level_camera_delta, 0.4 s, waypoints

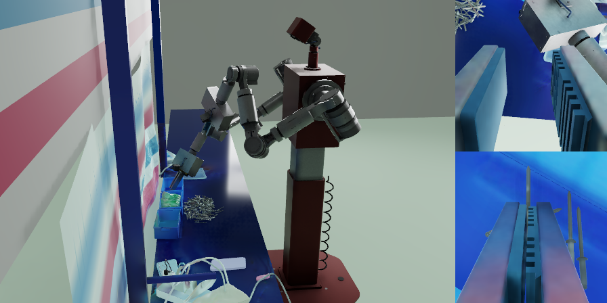R -239 833 1832, -49 80 -35, -58 0 82, 1. L -76 521 1670, -31 81 49, -44 -58 69, 20. Camera 866, 0 34 94, 100 0 0

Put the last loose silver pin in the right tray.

R496505504500500500499 L500500501500500500501
